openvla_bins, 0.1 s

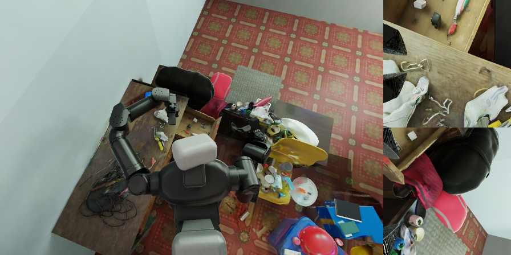R 323 -54 1109, -27 -54 79, 94 -34 9, 92. L -140 -82 1190, -8 31 95, -100 1 -9, 25. Camera 1162, -1 -31 -95

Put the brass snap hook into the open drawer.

128 128 128 128 128 128 255 129 128 127 128 128 128 68
